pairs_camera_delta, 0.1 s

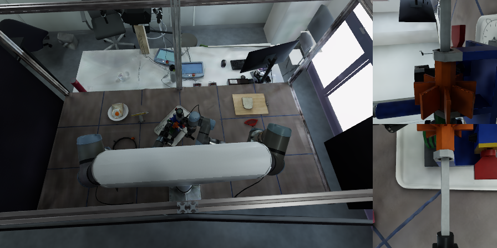R 28 98 1587, -10 50 86, 62 -65 44, 19. L -137 -13 1637, 38 -78 50, -10 50 86, 32. Camera 1651, 0 -42 -91

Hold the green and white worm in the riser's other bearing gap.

R: position x=+0 y=+0 z=+0 grip=-19 | L: position x=+0 y=+0 z=+3 rotation rx=+0.1 ry=+0.1 rz=+0.0 grip=-31
